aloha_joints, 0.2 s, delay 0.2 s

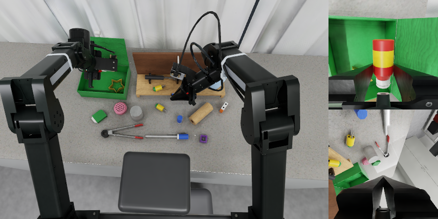R joints 12 135 103 -64 -54 -65, 391 -32 170, -24 76 -60, -88 10 47, 0. L joints 1 142 109 -32 0 95, 563 274 95, 39 2 -92, 92 -5 39, 36. Camera 90 -10 814, 37 2 -93, 0 -100 -2
[0.024, 2.487, 1.904, -0.567, -0.007, 1.665, 0.42, 0.202, 2.352, 1.803, -1.123, -0.945, -1.127, 0.00]

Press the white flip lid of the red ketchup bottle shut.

[0.033, 2.621, 1.929, -0.457, -0.118, 1.689, 0.26, 0.202, 2.352, 1.804, -1.123, -0.945, -1.127, 0.01]
